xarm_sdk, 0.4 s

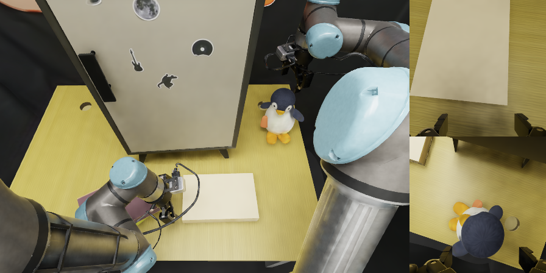R 710 -298 268, 0 0 -100, 95 33 0, 88. L 321 107 88, 4 -25 -97, -99 -14 -1, 88. Camera 79 -6 902, 53 2 -85, 1 -100 -1
right.set_servo_cartesian([709.6, -298.4, 267.8, -180.0, 0.0, 109.1])
right.set_gripper_position(850)
left.set_servo_cartesian([320.8, 107.3, 88.3, -179.5, -14.9, -82.2])
left.set_gripper_position(850)

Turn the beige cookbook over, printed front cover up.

right.set_servo_cartesian([709.4, -298.4, 267.7, -180.0, 0.0, 109.1])
left.set_servo_cartesian([317.3, 107.2, 84.2, -180.1, -14.8, -80.8])
